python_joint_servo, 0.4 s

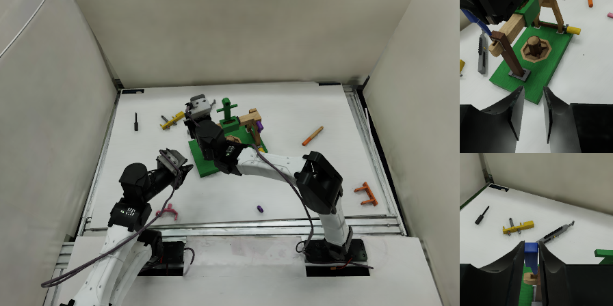R joints 60 116 92 22 37 1, 382 159 280, 92 39 -3, 39 -92 2, 16. L joints -14 29 25 -8 27 14, 232 178 226, 75 -64 -18, -66 -73 -16, 23. Camera -191 23 964, 53 2 -85, -1 -100 -3
right.servo_j([1.042, 2.020, 1.603, 0.377, 0.646, 0.017])
right.gripper.move(0.016)
left.servo_j([-0.239, 0.506, 0.439, -0.141, 0.474, 0.249])
left.gripper.move(0.023)

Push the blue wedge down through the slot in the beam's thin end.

right.servo_j([1.049, 2.038, 1.575, 0.455, 0.699, 0.024])
right.gripper.move(0.000)
left.servo_j([-0.117, 0.496, 0.397, -0.023, 0.598, 0.094])
left.gripper.move(0.021)
